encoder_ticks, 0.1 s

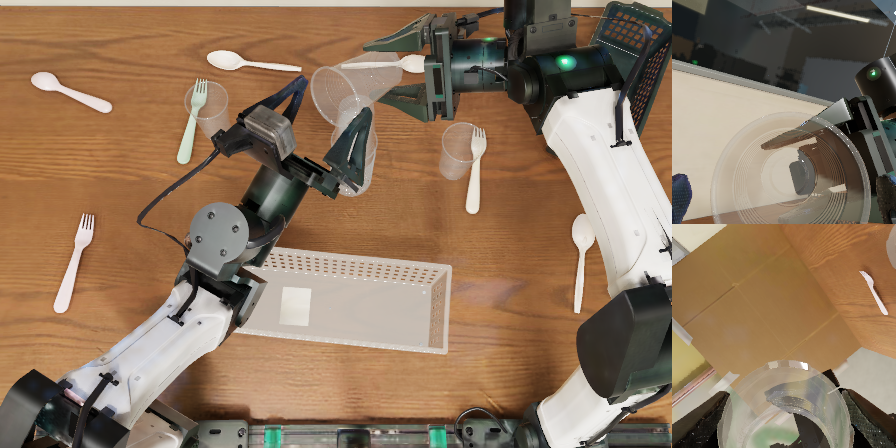R joints 12 104 98 -36 -64 84, 411 -17 328, 14 94 -30, -59 -16 -79, 54. L joints -31 78 35 63 3 -18, 357 35 350, 80 -51 32, -60 -76 27, 89. Camera 25 35 904, 33 -1 -94, 0 -100 1
2184,3234,3167,1635,1319,3002,54,1696,2939,2446,2762,2080,1843,89

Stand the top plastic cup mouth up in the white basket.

2184,3234,3167,1635,1319,3002,53,1701,2950,2465,2763,2086,1847,91
